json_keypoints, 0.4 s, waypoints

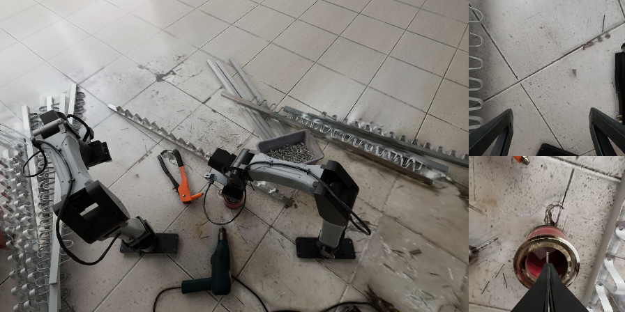R 173 21 88, 5 15 -99, 94 -34 -1, 0. L 226 479 190, 21 9 -97, 43 -90 1, 74. Camera -154 0 911, 50 2 -87, 3 -100 0
{"right": {"points": [166.9, 2.2, 206.3, 162.9, 24.0, 87.9, 182.2, 17.1, 87.8]}, "left": {"points": [200.2, 467.6, 306.9, 245.8, 436.4, 190.4, 205.4, 521.2, 189.8]}}

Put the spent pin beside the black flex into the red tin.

{"right": {"points": [163.3, -2.1, 188.4, 159.4, 19.3, 70.0, 178.2, 12.6, 69.8]}, "left": {"points": [199.9, 467.3, 307.9, 251.3, 425.7, 191.6, 200.5, 532.4, 191.0]}}
